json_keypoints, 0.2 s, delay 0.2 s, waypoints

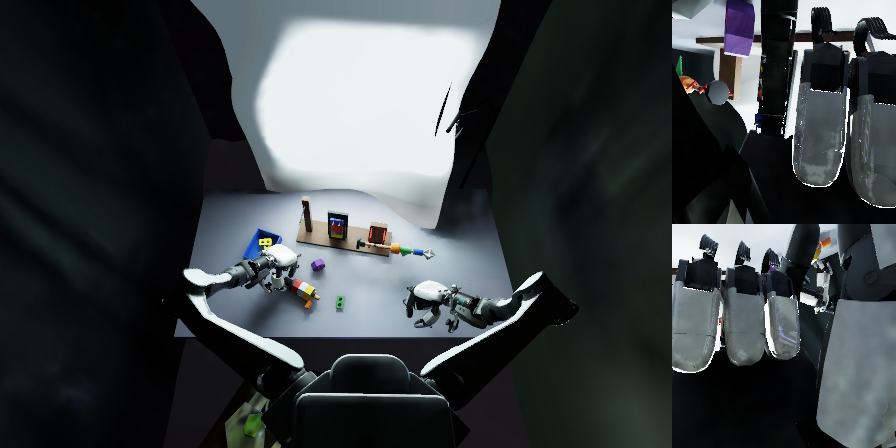R 234 -177 74, -56 73 -40, -83 -52 20, 19, tips 43 100 72, 45 53 77, 22 79 11, 36 77 -2, 48 76 -19. L 362 248 23, -36 -35 -86, 89 -41 -21, 36, tips 16 -104 83, 20 -41 83, 16 -73 18, 32 -72 8, 49 -71 -4. Camera -127 50 1248, 51 3 -86, 6 -100 0
{"right": {"points": [301.1, -264.2, 122.8, 250.6, -166.9, 70.2, 218.0, -187.4, 78.2], "thumb": [42.8, 99.5, 72.1], "index": [45.2, 52.9, 77.1], "middle": [22.5, 78.7, 10.9], "ring": [35.7, 77.5, -2.3], "little": [47.5, 76.5, -19.0]}, "left": {"points": [405.5, 290.3, 126.4, 386.6, 236.7, 17.1, 337.0, 259.8, 28.7], "thumb": [15.7, -104.3, 82.8], "index": [20.1, -41.4, 83.0], "middle": [15.6, -73.1, 17.9], "ring": [32.0, -72.2, 7.6], "little": [48.7, -71.3, -3.6]}}

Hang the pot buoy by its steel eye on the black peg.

{"right": {"points": [301.1, -264.3, 122.8, 253.1, -165.5, 69.2, 215.1, -189.6, 78.6], "thumb": [42.9, 97.9, 71.6], "index": [45.2, 53.4, 76.9]}, "left": {"points": [406.4, 294.7, 135.3, 375.8, 245.8, 29.1, 349.5, 257.9, 35.2], "thumb": [16.7, -98.8, 81.7], "index": [20.7, -46.1, 81.5]}}
